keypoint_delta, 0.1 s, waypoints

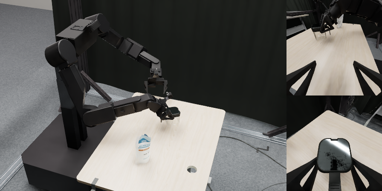R 151 1125 1460, 73 66 18, 25 -1 -97, 75. L 77 1130 1686, -3 35 -94, -100 0 3, 98. Camera 1214, 0 56 83, 100 0 0

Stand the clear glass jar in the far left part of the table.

R556501537527497460489499472 L501500501494500500503500499
